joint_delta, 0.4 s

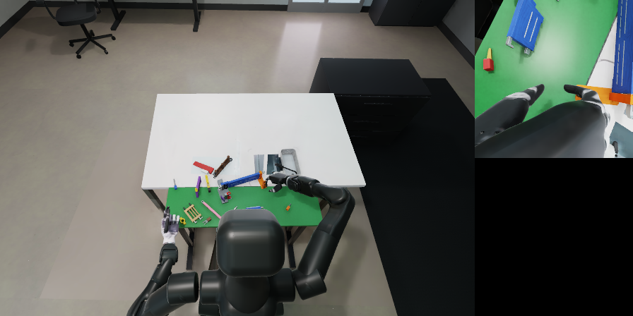R joints -87 -47 116 10 36 -1 -2, 488 -163 78, -20 40 -89, 92 39 -3, 26, tips 2 90 167, 2 136 185, -10 96 122, -27 101 119, -48 106 117. L joints 13 41 -12 -33 -100 -24 28, 358 342 171, 71 -14 70, 70 29 -65, 21, tips -4 104 163, -3 145 171, 7 110 114, 24 113 115, 42 111 114. Camera -88 40 1249, 56 -3 -83, -4 -100 1

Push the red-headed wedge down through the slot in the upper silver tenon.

R516435496385436505470499t500500500i500500500 L500500500500500500500504t500501500i500499500
